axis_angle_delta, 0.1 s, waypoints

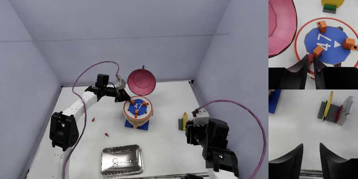R 217 -327 221, 77 5 -64, 7 -100 1, 34. L 470 -24 191, 0 -96 -27, -100 0 1, 11. Camera -46 -53 878, 65 -1 -76, -4 -100 -2

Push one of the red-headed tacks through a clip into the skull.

right position: 0.0 0.0 0.0; rotation: -0.19 -0.25 0.95 0.4; gripper: 3.4
left position: 0.1 0.0 -1.0; rotation: -0.30 -0.07 -0.95 0.2; gripper: 0.0
